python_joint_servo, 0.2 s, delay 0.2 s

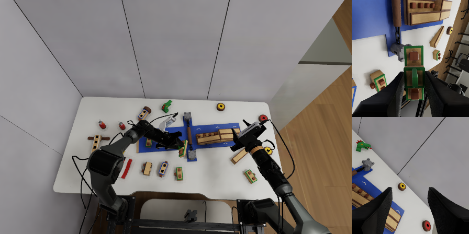R joints 12 55 -28 -40 -7 0, 316 -227 290, 91 27 -32, 41 -72 56, 54. L joints -18 105 -59 -60 55 13, 276 37 152, -7 -73 -68, 13 -68 72, 30. Camera -82 42 1089, 48 1 -88, 2 -100 0
right.servo_j([0.202, 0.954, -0.486, -0.695, -0.126, -0.004])
right.gripper.move(0.054)
left.servo_j([-0.320, 1.833, -1.025, -1.041, 0.951, 0.221])
left.gripper.move(0.030)

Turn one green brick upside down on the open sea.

right.servo_j([0.294, 1.335, -0.481, -1.046, -0.631, 0.053])
left.servo_j([-0.280, 1.712, -0.859, -1.279, 0.911, -0.198])
left.gripper.move(0.017)
